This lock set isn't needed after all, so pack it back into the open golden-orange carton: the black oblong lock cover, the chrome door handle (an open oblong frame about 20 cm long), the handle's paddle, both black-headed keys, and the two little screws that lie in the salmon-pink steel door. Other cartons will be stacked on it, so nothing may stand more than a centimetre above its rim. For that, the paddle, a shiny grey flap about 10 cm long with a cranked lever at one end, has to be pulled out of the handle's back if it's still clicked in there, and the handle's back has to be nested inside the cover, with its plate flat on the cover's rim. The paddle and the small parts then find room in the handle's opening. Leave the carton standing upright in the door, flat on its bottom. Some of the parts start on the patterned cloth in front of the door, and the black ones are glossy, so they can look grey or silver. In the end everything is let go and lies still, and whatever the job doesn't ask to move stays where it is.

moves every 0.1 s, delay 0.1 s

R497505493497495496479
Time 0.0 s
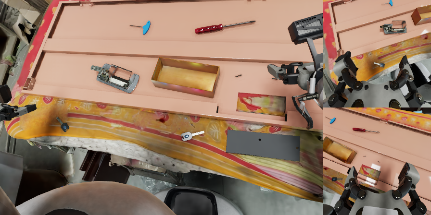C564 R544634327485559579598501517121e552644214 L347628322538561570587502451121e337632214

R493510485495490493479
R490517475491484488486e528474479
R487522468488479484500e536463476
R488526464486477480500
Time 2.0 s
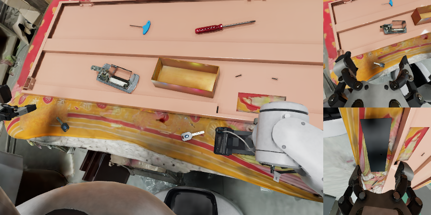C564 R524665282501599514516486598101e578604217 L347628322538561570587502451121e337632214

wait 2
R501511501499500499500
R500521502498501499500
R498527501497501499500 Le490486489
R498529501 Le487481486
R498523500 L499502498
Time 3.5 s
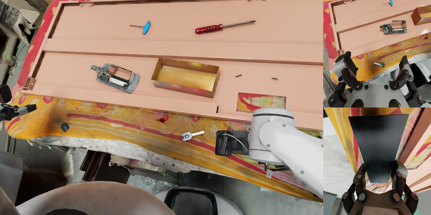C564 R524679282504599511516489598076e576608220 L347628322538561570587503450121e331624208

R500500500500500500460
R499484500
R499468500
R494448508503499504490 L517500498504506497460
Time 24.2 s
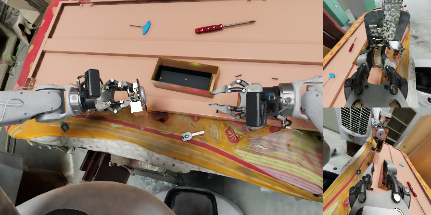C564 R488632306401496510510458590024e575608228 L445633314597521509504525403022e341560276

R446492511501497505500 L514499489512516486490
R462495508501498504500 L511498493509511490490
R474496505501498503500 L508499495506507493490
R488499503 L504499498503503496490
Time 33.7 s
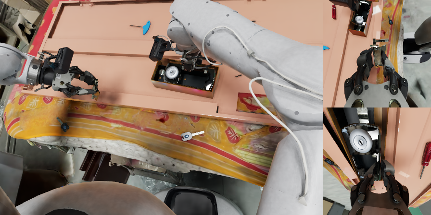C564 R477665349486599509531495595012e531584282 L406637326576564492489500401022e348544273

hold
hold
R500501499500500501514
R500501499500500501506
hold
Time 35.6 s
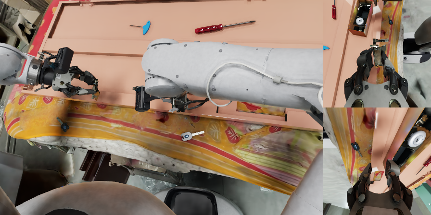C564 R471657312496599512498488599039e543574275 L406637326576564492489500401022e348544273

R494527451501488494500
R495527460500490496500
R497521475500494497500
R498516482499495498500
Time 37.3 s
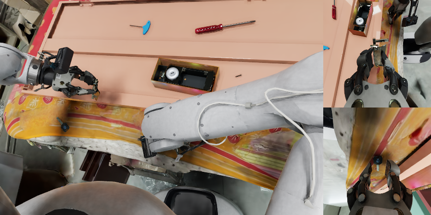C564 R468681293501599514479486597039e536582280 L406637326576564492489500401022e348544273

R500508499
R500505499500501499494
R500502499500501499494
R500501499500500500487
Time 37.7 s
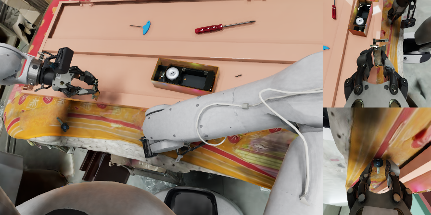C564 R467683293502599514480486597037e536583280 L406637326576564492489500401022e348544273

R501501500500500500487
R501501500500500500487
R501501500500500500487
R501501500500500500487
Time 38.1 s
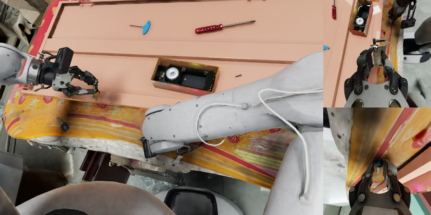C564 R467683293502599514479486597025e535583280 L406637326576564492489500401022e348544273

R501501499500500500494
R501501499500500500494
R501487500500500500494
R501473500500500500504
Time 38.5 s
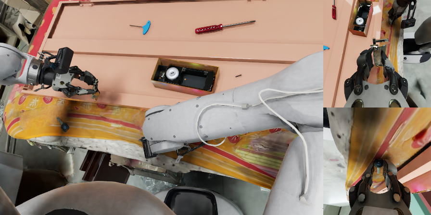C564 R467683293502599514479486597025e536582280 L406637326576564492489500401022e348544273

R499453504
R500442505500501501500
R501441522500506503500
R503446536500510504500
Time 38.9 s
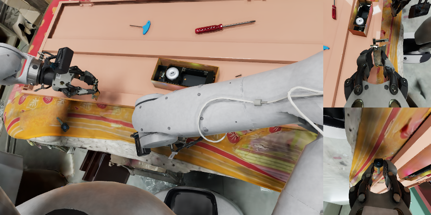C564 R468668292502599512480488597025e539575278 L406637326576564492489500401022e348544273

R505466555499516507500
R506483566498520509500
R509498568496522509500
R508504567495521509500
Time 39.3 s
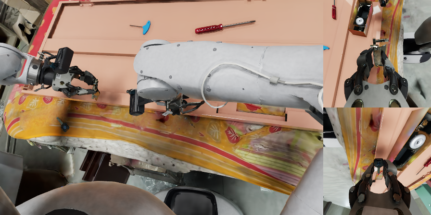C564 R470653315494599509504491600025e541571275 L406637326576564492489500401022e348544273

R506506556496517508500
R504505547497514506500
R502503531498510504500
R501502521498507503500
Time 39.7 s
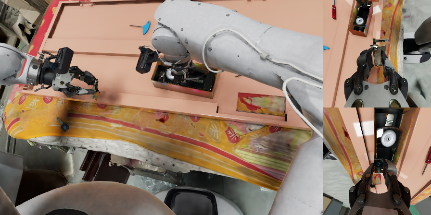C564 R472655336486599506527498596025e537576279 L406637326576564492489500401022e348544273

R499501510499503502500
R499501504
hold
hold
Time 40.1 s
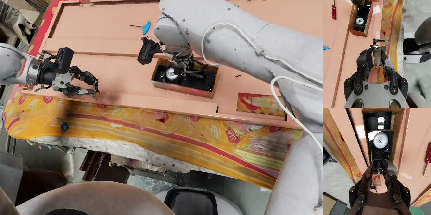C564 R472655340484599506531499595025e536578279 L406637326576564492489500401022e348544273

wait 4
R501509502502500507500
R502518504505499515500
R508530501502500511500
R508534498500501504500
R505530497500500502500
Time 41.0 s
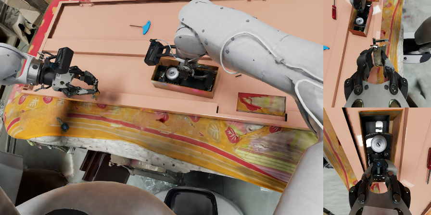C564 R472663342470595511530499595025e541583277 L406637326576564492489500401022e348544273

R506523497500500503500
R505513497
R504506498e504508498
R501501499e502505499
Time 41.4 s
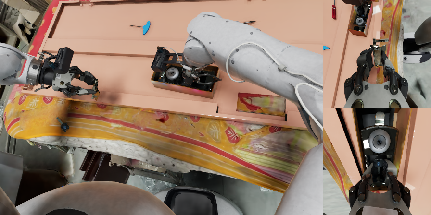C564 R473670341468594511530499595025e543588277 L406637326576564492489500401022e348544273

hold
hold
hold
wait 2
R501500500500500500514
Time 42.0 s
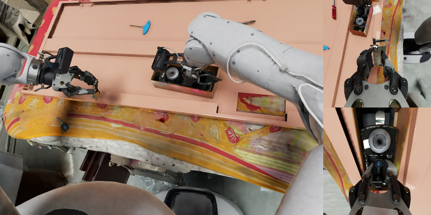C564 R474670341468594511531499595025e543589276 L406637326576564492489500401022e348544273

R501500500500500500508
hold
hold
hold
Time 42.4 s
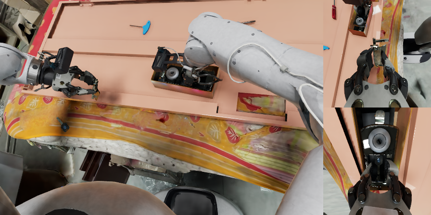C564 R474670341468594511531499595033e543589276 L406637326576564492489500401022e348544273

hold
R500487500
R500474500
R511460502501496498500
R523456502501492495500
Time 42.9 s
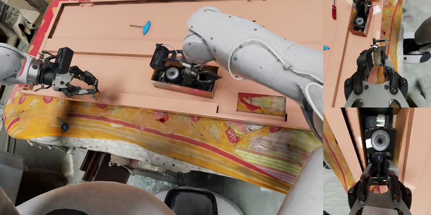C564 R474664340468594509529500596033e544586276 L406637326576564492489500401022e348544273

R546472505501486490500
R563491506501480487500e511499493
R570508505500480486500e512508493
R565514503500481488500
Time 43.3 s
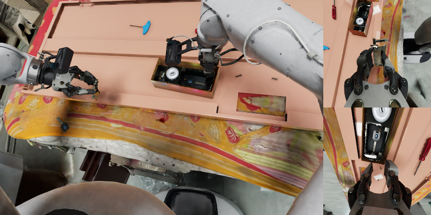C564 R491655340479598505508497600033e547581273 L406637326576564492489500401022e348544273

R552519502499486490500
R556518502500486487500e451430509
R556514503500488487500e462454507
R551510503500491489500e476476504
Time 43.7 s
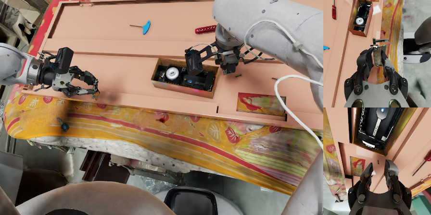C564 R507664341488599501485497599033e541568274 L406637326576564492489500401022e348544273

R529504502500496493500
R506501501
hold
hold
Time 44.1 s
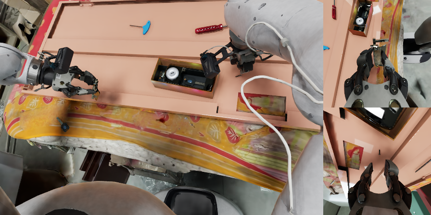C564 R517666341496600500479499598033e536563275 L406637326576564492489500401022e348544273

hold
R500509502500501499494
R499519503500501499494
R498527501500500500489
R498529500500500500492
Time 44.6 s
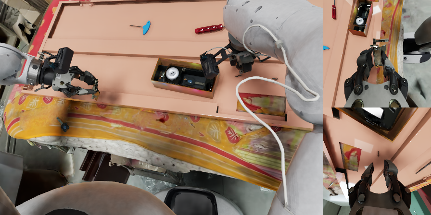C564 R516670343497600501480498598027e535565277 L406637326576564492489500401022e348544273

R498522499500501500495e489508507
R498516499e487503506
R501510499
R501508500
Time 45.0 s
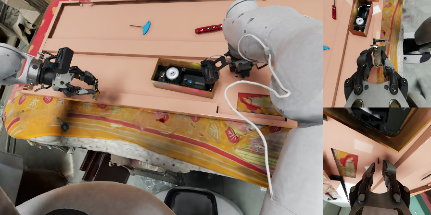C564 R516678342496600501481498598021e532569279 L406637326576564492489500401022e348544273

R500505499499500500494
R500502500499500500494
R500501500500499500489
R500501500500499500491
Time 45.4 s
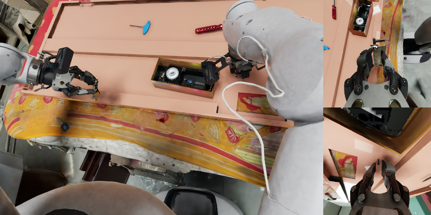C564 R516679343497600501481499598014e531570279 L406637326576564492489500401022e348544273

R499501499500500500493
R500501499500501500495
hold
hold
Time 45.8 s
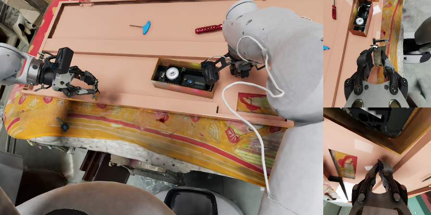C564 R516679343497600501481498598000e531569279 L406637326576564492489500401022e348544273

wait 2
R500488499500500500504
R500475499
R499455502e496469491
R498444503501502500500e494463488
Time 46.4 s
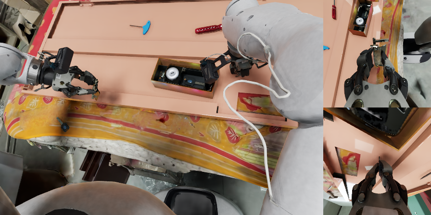C564 R516673341496600500481499598000e531565278 L406637326576564492489500401022e348544273

R483446503501511500500
R468454501501520501500
R456477499501525501500
R453495499501528500500
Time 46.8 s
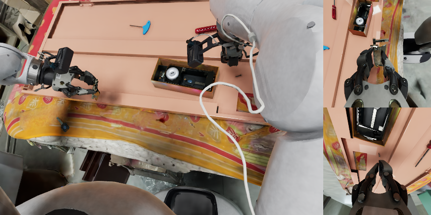C564 R506655341493600501504499600000e523552275 L406637326576564492489500401022e348544273

R453507495499528500500
R453508495500527500500e480502503
R460507496500522500500e492504503
R461506494499518503500
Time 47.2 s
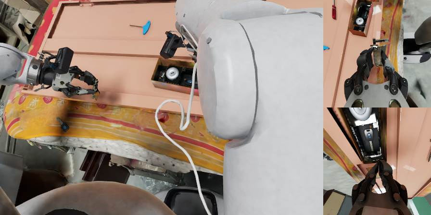C564 R488657341494600505544498590000e510549275 L406637326576564492489500401022e348544273

R474504497500512502500
R482502498500507501500
R491501499500504501500
R495500500
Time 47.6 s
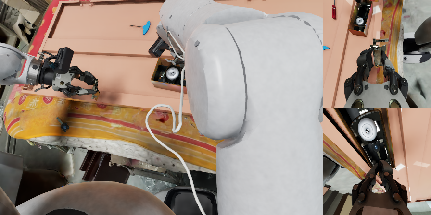C564 R480658339492600505559500581000e508550276 L406637326576564492489500401022e348544273

R498499501
R498499501
R498499501
R498499501
R498499501
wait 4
R512500501500492499520
R524500502500485498520
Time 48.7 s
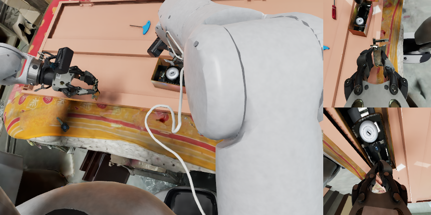C564 R479658339491599505557500582003e508550276 L406637326576564492489500401022e348544273

R542500504500477497514
R552499505500470497500
R558504505500470497500e544512501
R557509504500471498500e551519501
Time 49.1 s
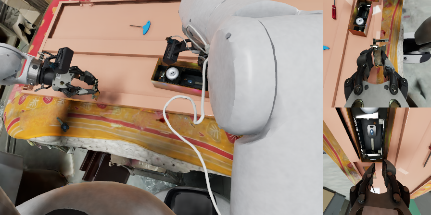C564 R492658341494600503527499596019e513551276 L406637326576564492489500401022e348544273

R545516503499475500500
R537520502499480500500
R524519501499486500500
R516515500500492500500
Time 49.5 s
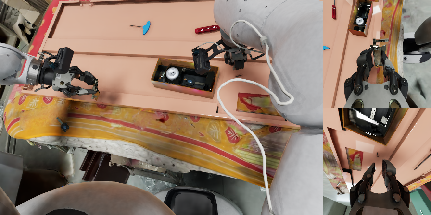C564 R513664342497600501486499599019e530559276 L406637326576564492489500401022e348544273

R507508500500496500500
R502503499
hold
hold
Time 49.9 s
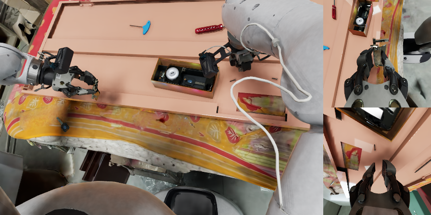C564 R516667342497600501480499598019e534563276 L406637326576564492489500401022e348544273

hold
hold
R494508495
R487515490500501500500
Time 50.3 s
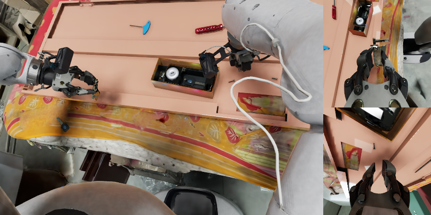C564 R516667342497600501480498598019e533563276 L406637326576564492489500401022e348544273

R485523487
R488528488499501500500
R494524491
R499518495e491506505
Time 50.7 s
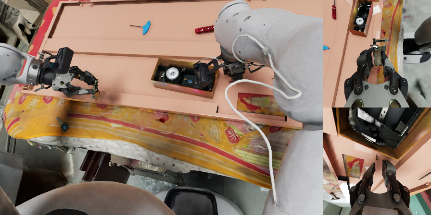C564 R510676339496600501482498598019e532565278 L406637326576564492489500401022e348544273

R501512499e490502504
R501509500
R501504500500500499494
R501502500500500499494
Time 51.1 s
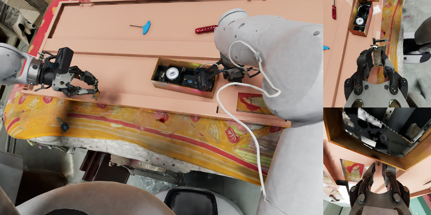C564 R510680338496600501482499598018e529566279 L406637326576564492489500401022e348544273

R501502500500500499490
R501501500500499500491
R501501500500499500493
R501501499500500500495
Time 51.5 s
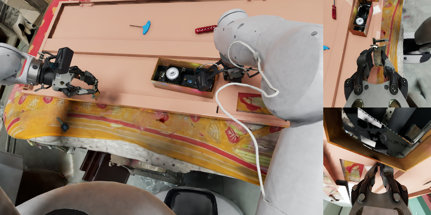C564 R510680338496600501482499598006e529566279 L406637326576564492489500401022e348544273

R501501499500500500495
hold
R501485500500500500504
R501470500
R500449503501501499500
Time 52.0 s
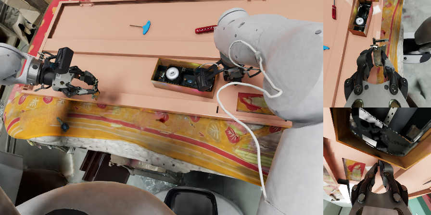C564 R510677337496600500482499598005e529564278 L406637326576564492489500401022e348544273

R499438502
R481446505501513501500
R463461505501524502500
R452486504501529501500
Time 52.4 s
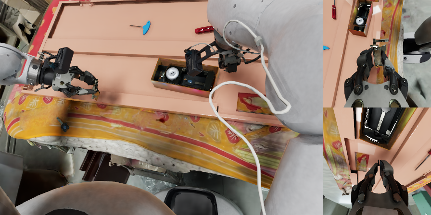C564 R504657338493600500496500600005e526552274 L406637326576564492489500401022e348544273

R448503504501532500500
R455511500499527500500e477508508
R462511500499522500500e490512508
R470507500499516502500
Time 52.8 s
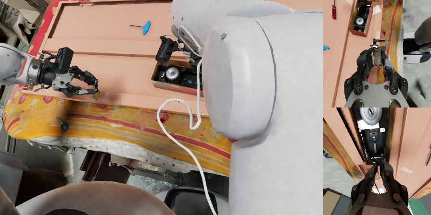C564 R485657339492600504539499592005e512549275 L406637326576564492489500401022e348544273

R480505500499510501500
R491503501500504500500
R497501500
hold
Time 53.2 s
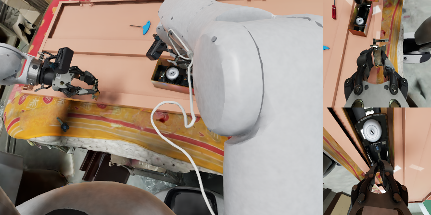C564 R478658339491600505550500587005e510552277 L406637326576564492489500401022e348544273

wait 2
R503513501501494500500
R506526502501487500500
R506533500499489500500
R504532500499493500500
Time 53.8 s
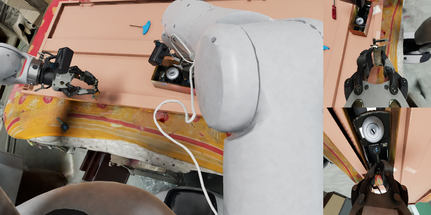C564 R479664340491599505540499592005e510555278 L406637326576564492489500401022e348544273

R502526499499495500500
R502521498499497499500e505516506
R501512500e506510504
R499505499
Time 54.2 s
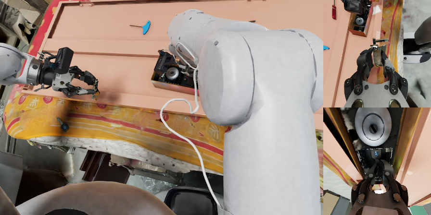C564 R480674340491600504534499594005e510561281 L406637326576564492489500401022e348544273

hold
hold
hold
R501500500500500500514
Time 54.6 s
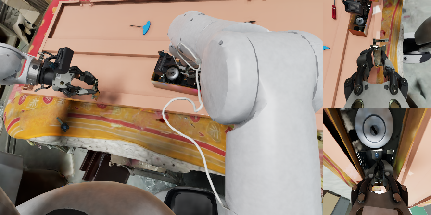C564 R480674340491600504534500594005e511562281 L406637326576564492489500401022e348544273

R501500500500500500507
hold
hold
hold
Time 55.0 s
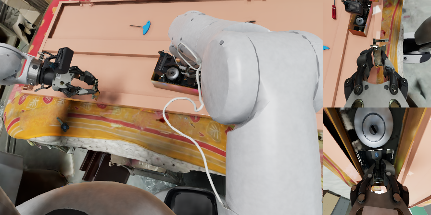C564 R480674340491600504534500594013e511562281 L406637326576564492489500401022e348544273

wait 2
R500488500
R500475500
R502457502
R505447502
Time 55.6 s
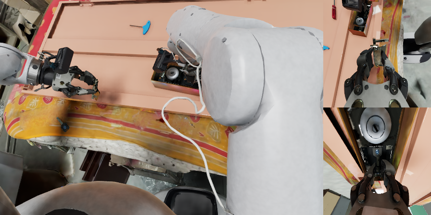C564 R480668339491600503534500594012e513559280 L406637326576564492489500401022e348544273

R530461501501501500508e531480486
R554480499501502499508e544491487
R567495495499503499505
R568499495499503499500
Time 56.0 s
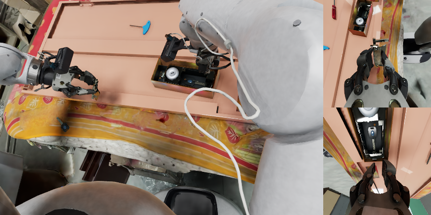C564 R494656339493600503534499594019e523552274 L406637326576564492489500401022e348544273

R569503495499503499500
R569505495499503499500e546514487
R565512495499503499500e545521488
R560520495499503500500
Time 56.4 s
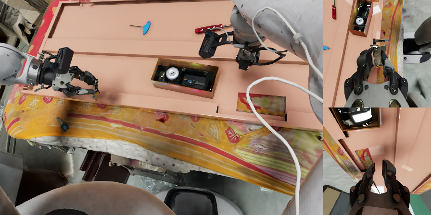C564 R522657337496600502536499593019e538554270 L406637326576564492489500401022e348544273

R548523495
R540522496499502500500
R527517497
R519513497499502499500e511515498
